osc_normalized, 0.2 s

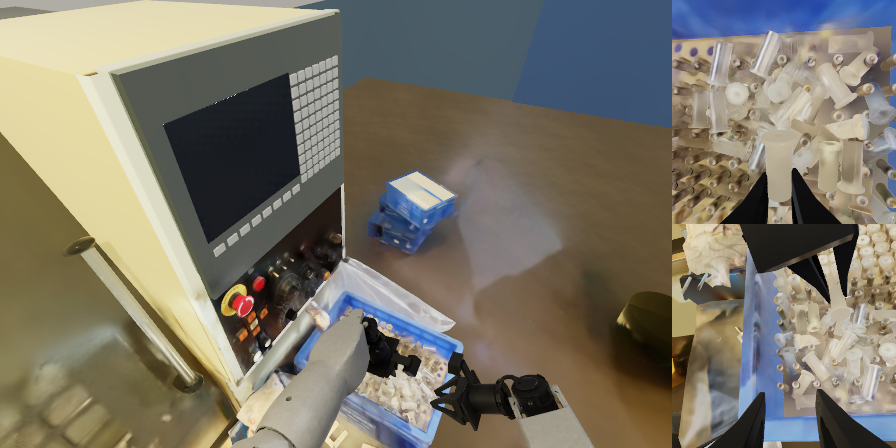R 475 -156 238, 27 72 -64, 80 -53 -26, 31. L 573 -71 172, -5 -43 -90, -85 49 -18, 14. Base. Camera 155 61 1049, 76 1 -65, -1 -100 -3

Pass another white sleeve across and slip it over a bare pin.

[0.000, 0.000, 0.000, 0.000, 0.000, 0.000, 0.29, -0.067, 0.017, 0.030, -0.159, 0.081, 0.091, 0.83, 0.000, 0.000, 0.000]
